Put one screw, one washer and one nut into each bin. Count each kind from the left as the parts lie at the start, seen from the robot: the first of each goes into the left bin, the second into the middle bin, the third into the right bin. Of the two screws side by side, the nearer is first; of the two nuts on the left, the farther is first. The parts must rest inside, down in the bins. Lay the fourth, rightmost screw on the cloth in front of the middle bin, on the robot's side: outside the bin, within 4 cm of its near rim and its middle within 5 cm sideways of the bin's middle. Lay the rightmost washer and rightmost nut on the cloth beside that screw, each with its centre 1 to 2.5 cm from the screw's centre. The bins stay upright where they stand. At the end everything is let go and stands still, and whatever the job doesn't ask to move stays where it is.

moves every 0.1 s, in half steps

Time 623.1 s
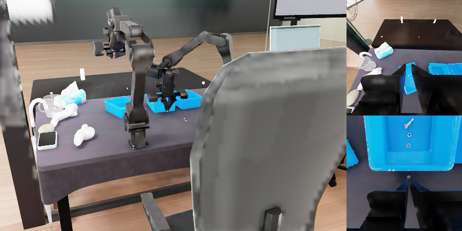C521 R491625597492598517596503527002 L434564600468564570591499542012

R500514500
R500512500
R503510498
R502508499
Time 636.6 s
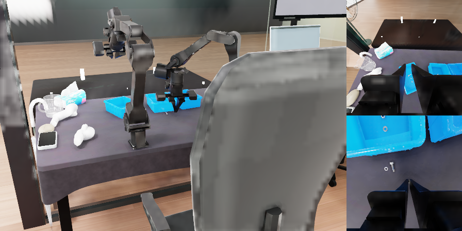C521 R500624593493599512599505516002 L434564600468564570591499542012

R453496554519472500499
R479500524509488499499
R498500504
hold
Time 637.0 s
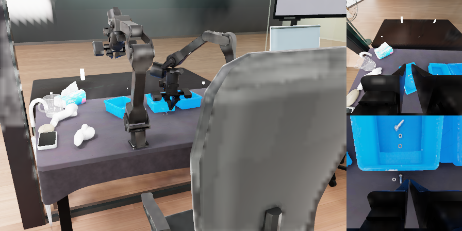C521 R496624598492598517597504525002 L434564600468564570591499542012

hold
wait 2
R500512500
R500524500
R498522501
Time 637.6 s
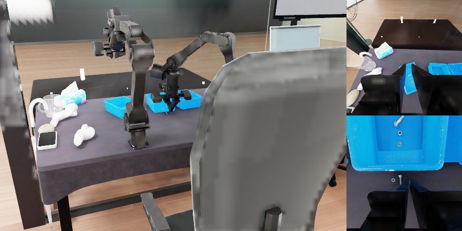C521 R496627598492598518597504526002 L434564600468564570591499542012

R498512501
R499506498
R500504500500500500514
R500502500500500500512
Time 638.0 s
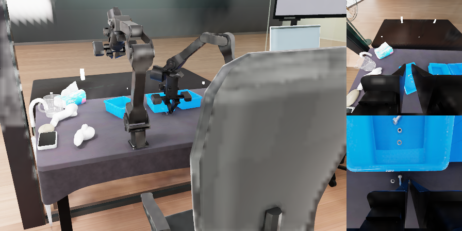C521 R496628598492598517597503525010 L434564600468564570591499542012

R501500502500500500510
hold
R500488500
R500476500
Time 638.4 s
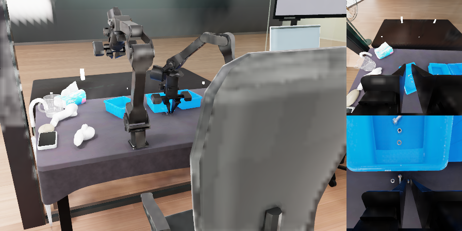C521 R496627598492598517597503525010 L434564600468564570591499542012

R500472500
R501474497
R502472492
R503470489
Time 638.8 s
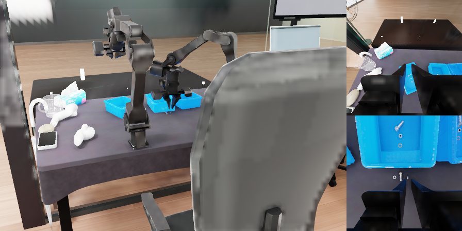C521 R496622597492598517597503526010 L434564600468564570591499542012

R502472492
R503472489500500500535
R504474486500500500535
R504474486500500500522
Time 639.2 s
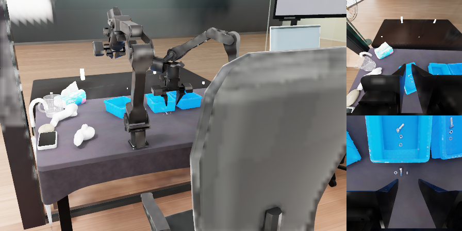C521 R497616594492598517597503526046 L434564600468564570591499542012

R503478489
R501490495
hold
hold
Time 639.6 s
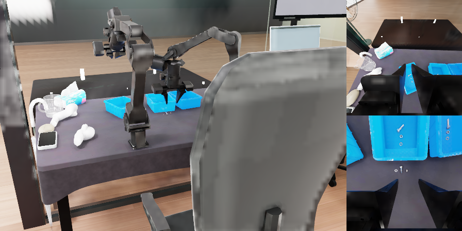C521 R497614593493598517597503526045 L434564600468564570591499542012

hold
hold
hold
hold
